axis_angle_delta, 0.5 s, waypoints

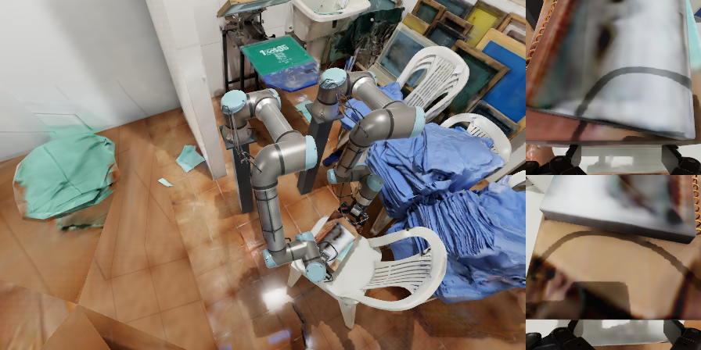R -531 -180 -314, -18 34 -93, 85 53 3, 88. L -685 69 -311, 22 -33 -92, -85 -52 -2, 88. Camera -914 440 999, 52 -19 -83, -34 -94 0

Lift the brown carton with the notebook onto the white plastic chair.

right position: -0.6 -0.1 -1.9; rotation: 0.73 0.48 -0.49 0.5
left position: -0.3 -0.8 -1.9; rotation: -0.83 -0.53 -0.14 0.4
